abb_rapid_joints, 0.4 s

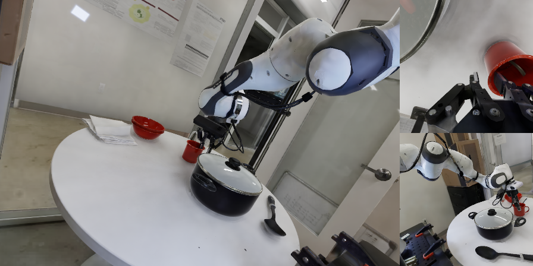R joints 9 79 -32 -59 28 141 43, 775 -179 81, 14 -21 -97, 87 49 2, 34. Camera 142 458 369, 72 -65 -24, -53 -75 40
MoveAbsJ [8.6,79.1,-31.6,-59.5,28.4,141.0,43.5], vmax, fine, tool0;
g_MoveTo 33.7;

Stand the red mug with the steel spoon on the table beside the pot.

MoveAbsJ [7.3,81.6,-31.2,-55.5,28.6,140.7,44.1], vmax, fine, tool0;
g_MoveTo 34.1;
